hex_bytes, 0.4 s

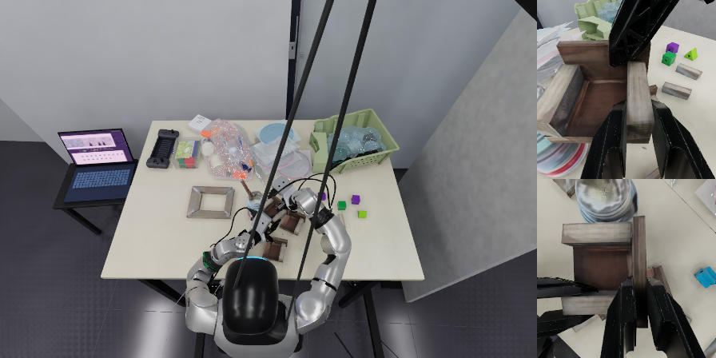R 38 868 463, -37 86 35, 70 0 72, 9. L 15 888 415, 66 29 69, 72 -1 -69, 17. Camera 1034, -1 84 55, 100 1 0

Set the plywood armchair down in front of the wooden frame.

8047FB7FB7F67E38127F48017FE801800800800D3B
